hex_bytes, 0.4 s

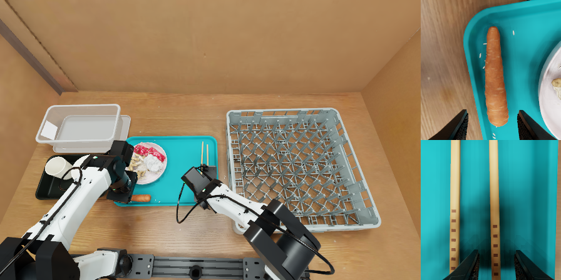R -4 819 212, 0 94 34, 100 0 0, 28. L -291 745 184, -12 99 -3, 14 5 99, 40. Camera 842, 0 88 47, 100 0 0

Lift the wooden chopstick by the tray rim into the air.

80A80181B7F7814842B8A8087F686A7FD81B81A972
